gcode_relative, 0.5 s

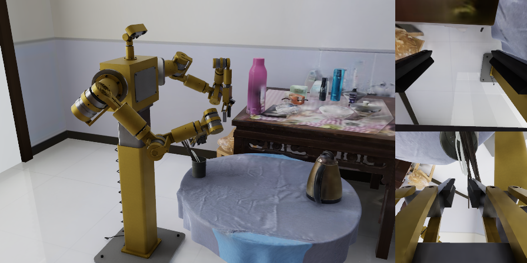R 312 10 195, -42 60 -68, -72 -68 -16, 22. L 350 492 182, 1 0 -100, 1 -100 0, 91. Camera 945 -1673 920, -32 88 -34, 94 35 0

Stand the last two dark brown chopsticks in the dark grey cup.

T1 G91 G1 X31.5 Y-26.4 Z22.5 A-0.3 B-0.3 C-0.1 S35.3
